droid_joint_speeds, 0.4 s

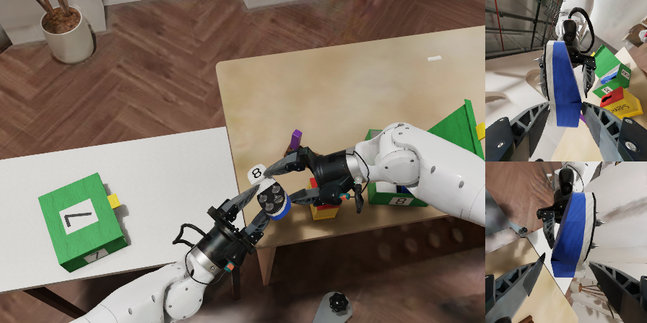R joints -9 -30 -10 -94 -1 -40 23, 436 -64 196, 11 82 -56, 37 48 79, 75. L joints 55 -45 -5 -94 13 -19 38, 428 -34 183, 59 -78 21, -39 -50 -77, 50. Camera 41 62 1051, 48 -6 -88, -13 -99 0

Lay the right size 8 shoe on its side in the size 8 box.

[0.01, 0.00, 0.00, 0.00, 0.00, 0.00, 0.02, 0.55, 0.00, 0.00, 0.00, 0.00, 0.00, 0.00, 0.00, 0.89]
